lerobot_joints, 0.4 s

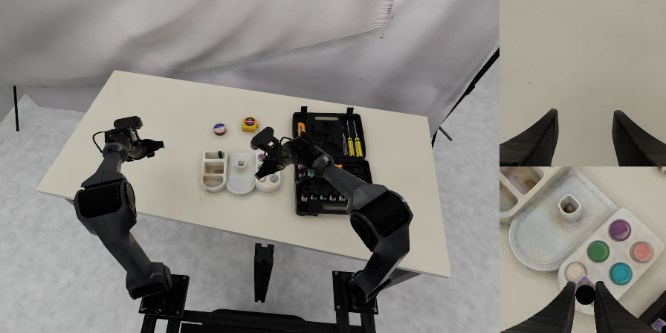R joints 37 102 -75 6 42 -14, 360 -33 153, 35 29 -89, 68 -73 3, 14. L joints 19 105 -72 -1 40 1, 415 386 136, 36 9 -93, 24 -97 0, 39. Camera -132 15 962, 51 1 -86, 0 -100 -2
{"right_j1.pos": 36.8, "right_j2.pos": 102.4, "right_j3.pos": -75.1, "right_j4.pos": 5.7, "right_j5.pos": 42.3, "right_j6.pos": -14.2, "right_grip.pos": 14, "left_j1.pos": 19.4, "left_j2.pos": 104.6, "left_j3.pos": -72.3, "left_j4.pos": -0.8, "left_j5.pos": 39.6, "left_j6.pos": 1.4, "left_grip.pos": 39}

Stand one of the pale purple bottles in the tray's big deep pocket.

{"right_j1.pos": 43.7, "right_j2.pos": 113.3, "right_j3.pos": -90.0, "right_j4.pos": 1.7, "right_j5.pos": 44.5, "right_j6.pos": -4.2, "right_grip.pos": 0, "left_j1.pos": 19.4, "left_j2.pos": 104.6, "left_j3.pos": -72.3, "left_j4.pos": -0.8, "left_j5.pos": 39.6, "left_j6.pos": 1.4, "left_grip.pos": 40}
